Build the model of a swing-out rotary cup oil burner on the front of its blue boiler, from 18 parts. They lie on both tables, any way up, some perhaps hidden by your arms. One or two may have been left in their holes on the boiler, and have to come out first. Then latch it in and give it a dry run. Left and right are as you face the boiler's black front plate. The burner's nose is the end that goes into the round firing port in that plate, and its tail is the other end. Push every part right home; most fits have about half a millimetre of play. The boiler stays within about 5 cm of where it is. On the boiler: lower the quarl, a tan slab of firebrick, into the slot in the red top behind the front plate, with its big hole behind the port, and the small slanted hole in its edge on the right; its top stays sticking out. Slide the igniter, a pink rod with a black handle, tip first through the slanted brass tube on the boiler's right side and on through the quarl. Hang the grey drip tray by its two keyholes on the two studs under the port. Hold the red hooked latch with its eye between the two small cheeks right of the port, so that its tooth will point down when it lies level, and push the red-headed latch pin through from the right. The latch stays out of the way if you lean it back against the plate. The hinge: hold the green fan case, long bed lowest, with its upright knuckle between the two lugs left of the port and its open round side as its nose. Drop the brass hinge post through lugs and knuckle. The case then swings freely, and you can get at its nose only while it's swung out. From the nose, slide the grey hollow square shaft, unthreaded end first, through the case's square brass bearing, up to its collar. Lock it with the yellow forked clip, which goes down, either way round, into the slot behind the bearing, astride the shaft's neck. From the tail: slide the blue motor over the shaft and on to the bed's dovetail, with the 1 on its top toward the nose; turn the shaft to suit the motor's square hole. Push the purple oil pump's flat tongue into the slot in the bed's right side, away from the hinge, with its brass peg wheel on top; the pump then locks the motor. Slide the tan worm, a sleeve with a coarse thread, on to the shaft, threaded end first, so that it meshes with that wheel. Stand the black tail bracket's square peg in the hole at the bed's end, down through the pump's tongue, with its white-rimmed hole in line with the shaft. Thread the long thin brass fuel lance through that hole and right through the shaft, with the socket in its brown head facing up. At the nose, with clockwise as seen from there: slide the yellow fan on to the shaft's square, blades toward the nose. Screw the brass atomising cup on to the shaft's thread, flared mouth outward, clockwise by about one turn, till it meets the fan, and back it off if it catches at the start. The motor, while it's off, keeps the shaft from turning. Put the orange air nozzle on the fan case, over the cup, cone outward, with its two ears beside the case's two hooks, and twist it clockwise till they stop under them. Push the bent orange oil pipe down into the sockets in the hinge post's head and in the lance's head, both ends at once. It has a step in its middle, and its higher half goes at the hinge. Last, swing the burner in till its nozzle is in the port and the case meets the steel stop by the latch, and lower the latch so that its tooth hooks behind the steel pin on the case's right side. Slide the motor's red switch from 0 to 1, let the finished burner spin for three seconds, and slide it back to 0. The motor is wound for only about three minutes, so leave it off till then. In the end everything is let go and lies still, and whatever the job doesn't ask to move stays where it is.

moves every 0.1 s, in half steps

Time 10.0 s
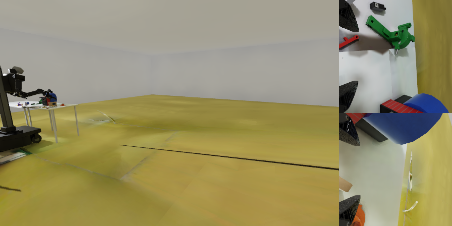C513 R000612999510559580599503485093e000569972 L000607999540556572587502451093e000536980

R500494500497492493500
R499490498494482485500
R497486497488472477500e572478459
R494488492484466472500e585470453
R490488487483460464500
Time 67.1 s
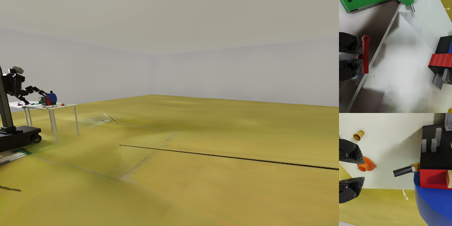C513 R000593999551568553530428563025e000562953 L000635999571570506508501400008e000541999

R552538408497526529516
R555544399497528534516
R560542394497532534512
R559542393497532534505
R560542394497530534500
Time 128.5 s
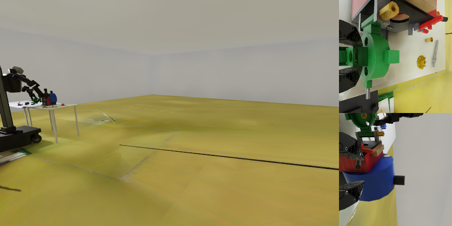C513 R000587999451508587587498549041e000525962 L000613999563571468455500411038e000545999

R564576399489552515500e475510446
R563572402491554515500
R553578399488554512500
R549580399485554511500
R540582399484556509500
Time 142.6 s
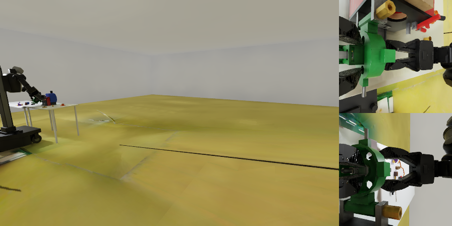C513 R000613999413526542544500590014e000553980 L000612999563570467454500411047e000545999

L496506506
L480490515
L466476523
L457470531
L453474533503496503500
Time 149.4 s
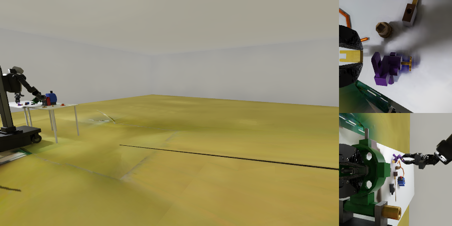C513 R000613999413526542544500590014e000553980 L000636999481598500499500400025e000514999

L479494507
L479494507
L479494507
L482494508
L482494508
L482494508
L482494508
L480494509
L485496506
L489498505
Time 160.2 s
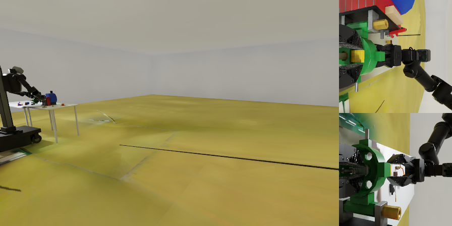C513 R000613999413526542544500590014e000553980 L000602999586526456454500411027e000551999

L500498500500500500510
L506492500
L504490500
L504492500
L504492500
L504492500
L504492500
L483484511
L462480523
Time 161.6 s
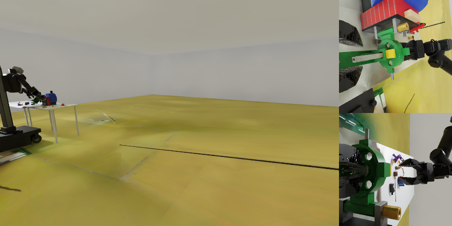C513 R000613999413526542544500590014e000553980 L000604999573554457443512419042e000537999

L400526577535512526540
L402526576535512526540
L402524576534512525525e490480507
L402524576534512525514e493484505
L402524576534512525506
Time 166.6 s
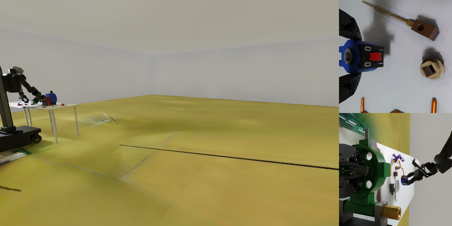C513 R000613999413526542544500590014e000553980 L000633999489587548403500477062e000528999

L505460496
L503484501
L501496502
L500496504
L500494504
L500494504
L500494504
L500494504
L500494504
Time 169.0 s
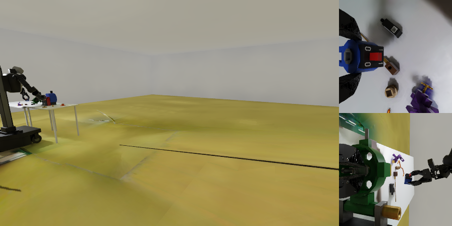C513 R000613999413526542544500590014e000553980 L000620999505598520410513459062e000520999

L590466431467482473490
L595468432466482471490
L597474426466484471490
L594480425465484474490
L595480423465484474490
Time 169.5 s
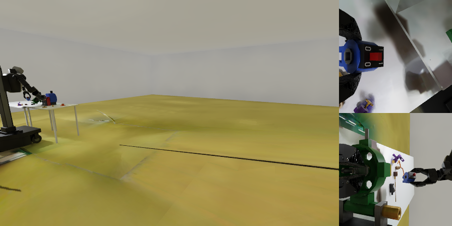C513 R000613999413526542544500590014e000553980 L000613999529595492423519439062e000522999

L597482420466482471490
L594484419465484474490e499524483
L590486416465484474490e501528482
L600486419466484471490
L596490418465484474490
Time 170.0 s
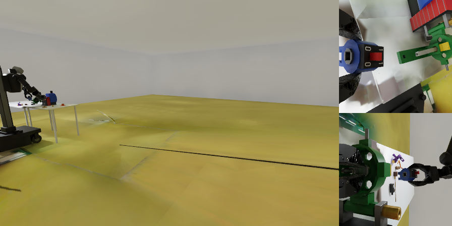C513 R000613999413526542544500590014e000553980 L000608999555579472439515422062e000527999

L598492418464484472490
L589500423467484473490
L583508428467484473490
L565516444471488478490
L549524457474488480490
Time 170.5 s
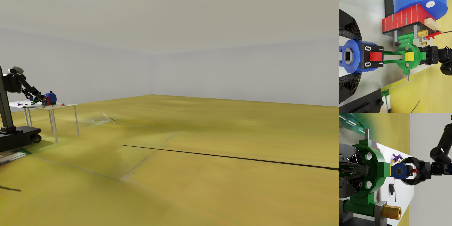C513 R000613999413526542544500590014e000553980 L000609999575555463454504412062e000537999

L538524473485494489490
L529526477495498498490
L519510488
L507500491
L503500492
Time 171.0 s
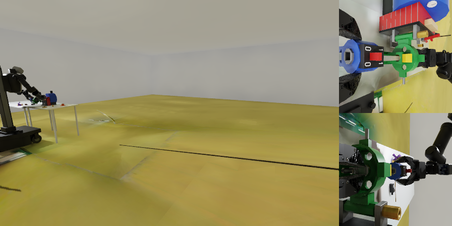C513 R000613999413526542544500590014e000553980 L000613999577552463456502410062e000542999

L503500492e504508494
L503500492
L504498494
L503498497
L502498495
L502498495
L501498497
L501498497
L500498496
L500498496
L503498497
L503498497
L502498495
L503504497497504497490
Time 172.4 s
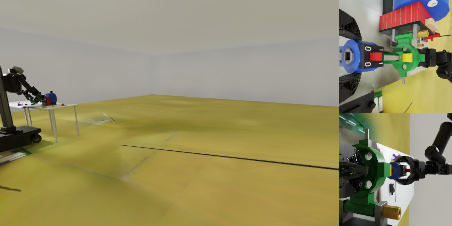C513 R000613999413526542544500590014e000553980 L000613999577552463456501410062e000542999

L501510497496504495490
L511510495
L517504489
L517498489
L512496488
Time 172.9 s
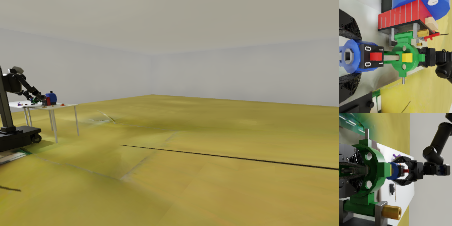C513 R000613999413526542544500590014e000553980 L000615999578550461455501411062e000545999

L512498488
L512498488
L511498489
L511498489
L511500489
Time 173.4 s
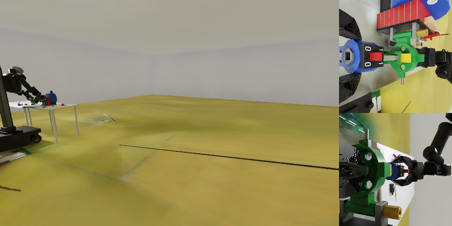C513 R000613999413526542544500590014e000553980 L000614999577550461455501411062e000545999

L514498487
L515498485
L513496486
L514496487
R496500502 L512496488
R496500502 L512496486
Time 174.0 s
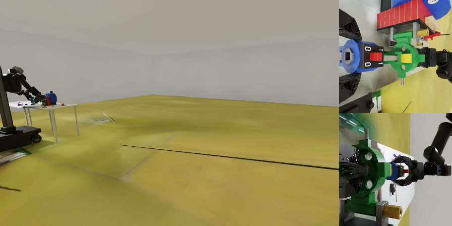C513 R000613999413526542544500590014e000553980 L000615999577551462455500411062e000545999

R496498502 L512496488
R496498502 L512496488
R496500502 L512496488
R496498502 L512496488
R496498502 L512496488
R496498502 L512496488
R496498502 L512496488
R496498502 L512496488
R496498502 L512496488
R496498502 L507496491
R496498502 L501496493
R496500502 L500496494
R496500502 L496496495
L492498497
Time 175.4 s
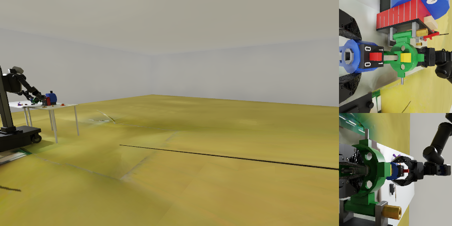C513 R000613999413526542544500590014e000553980 L000614999577550461455501411062e000545999

L491498499
L494500500
hold
L500498496
L500498496
L501498497
L501498497
L501498497
L503496497
L503496497
hold
L501498497
L501498497
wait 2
L505500496
L507500497501502502490
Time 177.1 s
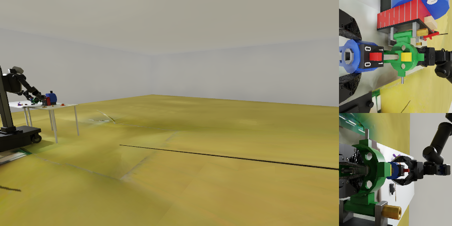C513 R000613999413526542544500590014e000553980 L000614999578549461455501411062e000545999

L510500493
L510498493
L508500494
L508502494
L510502493
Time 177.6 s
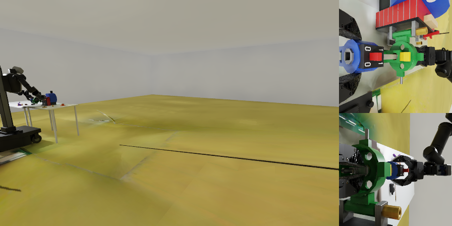C513 R000613999413526542544500590014e000553980 L000614999577550460454500411062e000545999

L512500493
L509500496
L506500498
hold
hold
hold
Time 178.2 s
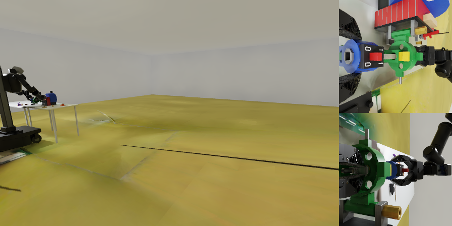C513 R000613999413526543544500590014e000553980 L000614999577550460454500411062e000546999

L516500491500500500508
L531500485
L525498487
L519498490
L519500490
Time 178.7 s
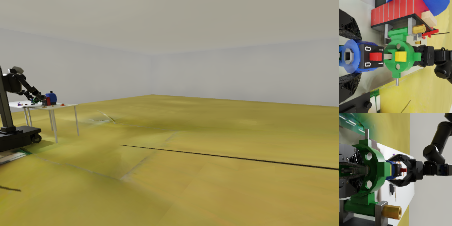C513 R000613999413526543544500590014e000553980 L000615999577550460454500411062e000547999

L523498488
L516498491
L509498496
L507498497
L509498496
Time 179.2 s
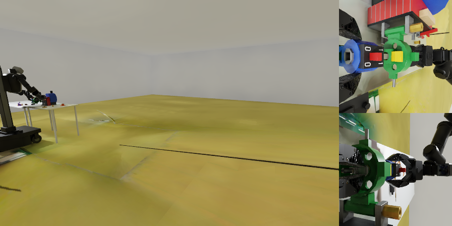C513 R000613999413526543544500590014e000553980 L000614999577550460454500411062e000547999

L510500493
L510500493
L510500493
L510500493
L512500493
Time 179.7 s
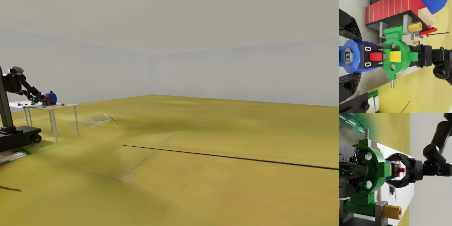C513 R000613999413526542544500590014e000553980 L000614999577550460454500411062e000548999

L508500494
L506500498
hold
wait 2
L516500491
L527500486
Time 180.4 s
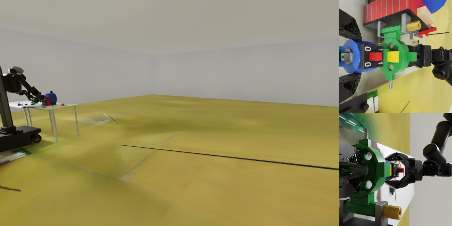C513 R000613999413526542544500590014e000553980 L000614999577550460454500411062e000548999

L523498488
L519498490
L519500490
L523498488
L518498490
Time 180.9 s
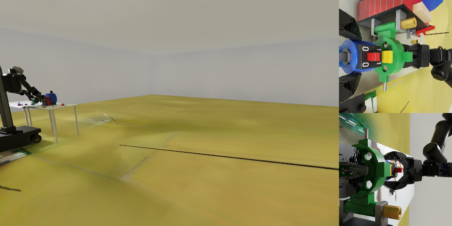C513 R000613999413526542544500590014e000553980 L000614999577550460454500411063e000550999

L510500493
L512500493
L514500492
L514498492
L510498493
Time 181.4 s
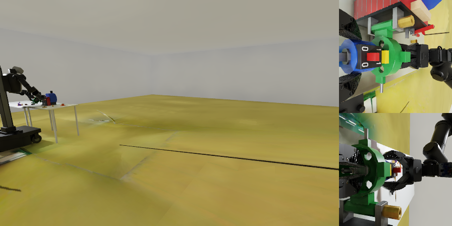C513 R000613999413526542544500590014e000553980 L000614999577550460454500411062e000551999

L505500496
L503500497
L503498497
L503498497
L503500497
L503500497
L503498497
L503498497
L503500497
L503500497
L503498497
L503498497
L503500497
R500500500500500500514 L503500497501500497514
R500500500500500500512 L503498497501500497512
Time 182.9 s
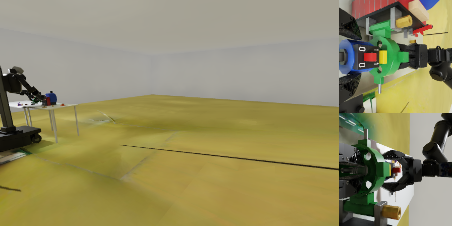C513 R000613999413525542544500590015e000553980 L000614999577550461454502411065e000551999

R500502500500500500509 L499502498498500501509
R504506498 L497504499
R504506498 L497504499
R506508498 L496504500
R506508498 L495504498
R506506498 L497504497
R504506498 L497504499
R524502490 L476490510
R542496480 L454476519
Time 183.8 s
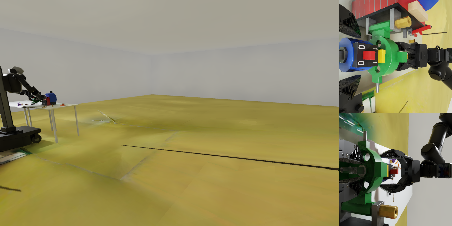C513 R000611999413524542543500590024e000553980 L000613999577549460454501411074e000550999

R554496475 L443472529
R552496474 L442472527
R552496474 L440480523503480501500
R550494475 L438488522504462500500
R542466480487506499540 L414508506503454501476
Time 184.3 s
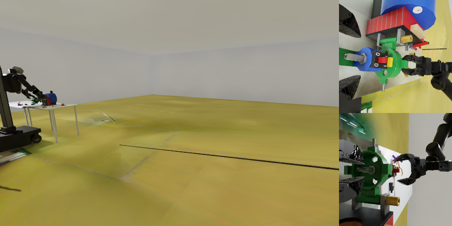C513 R000608999413524542544500590024e000548975 L000605999583549473467503406074e000539999

R531438485477514501540 L399520502503448501476
R492406501476510495540 L386536492500448504482
R455398512475506491526 L384540488500450504494
R434396528481500486515e526464515 L382546487499450503500e467450449
R431416531483496481507e509496542 L377548487499448503500e476482423
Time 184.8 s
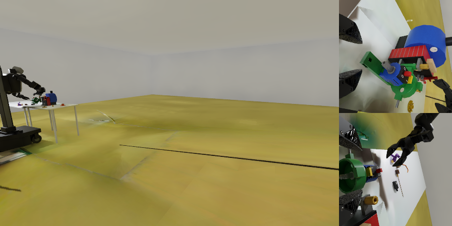C513 R000586999419542541552519583076e000532973 L000611999585547522521508403051e000519999

R429438539485494476500 L371548494501442502500
R432460540488492472500 L375544496503444501500
R432500540491488463500 L377542496502442499500
R434534539491486452500 L378538499502440499500
R450562530494484450500 L380538499502440499500
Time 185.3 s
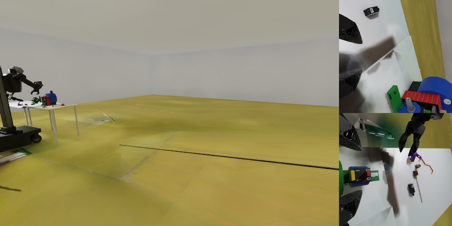C513 R000587999435571528550512586077e000540999 L000620999562544564568510427051e000522999

R466582523497484451500 L380536499502440499500
R489588509496490460500 L381534500502440499500
R494574502499492472500 L385532501504440498500
R509558501500496480500 L396528501504446498500
R506540500499498487500 L405526501502452499500
